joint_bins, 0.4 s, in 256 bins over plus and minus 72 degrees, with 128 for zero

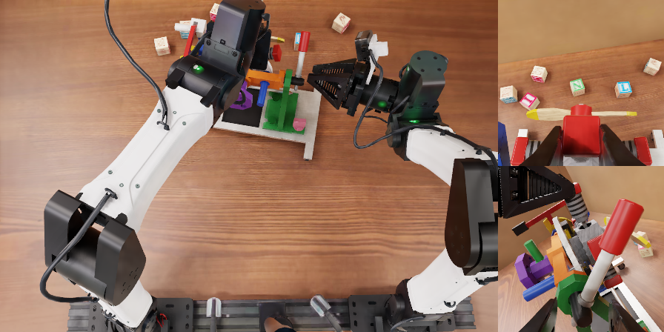R joints 1 106 52 43 -66 18, 425 -89 199, 39 92 -8, 79 -38 -48, 34. L joints -29 104 91 -23 -14 -10, 487 40 255, 80 -16 -57, -21 -98 -1, 24. Camera 37 35 886, 30 0 -95, -1 -100 -1

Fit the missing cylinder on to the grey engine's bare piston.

128 128 128 128 128 128 90 128 128 127 129 128 128 57
